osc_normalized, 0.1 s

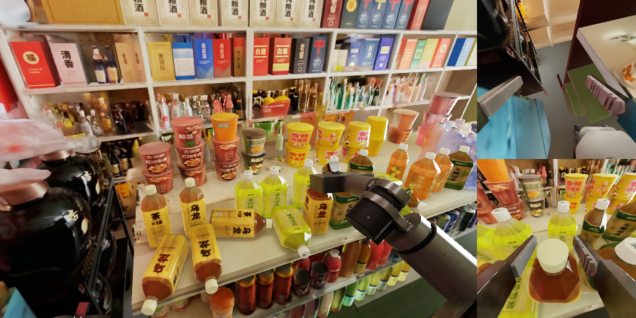R 684 -293 215, 90 8 -43, 9 -100 0, 44. L 504 437 -160, 73 2 -68, 1 -100 -2, 78. Base. Camera 68 0 604, 89 -4 -46, -4 -100 0

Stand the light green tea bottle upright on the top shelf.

[0.000, 0.000, 0.000, 0.000, 0.000, 0.000, -0.08, 0.000, 0.000, 0.000, 0.000, 0.000, 0.000, -0.99, 0.000, 0.000, 0.000]
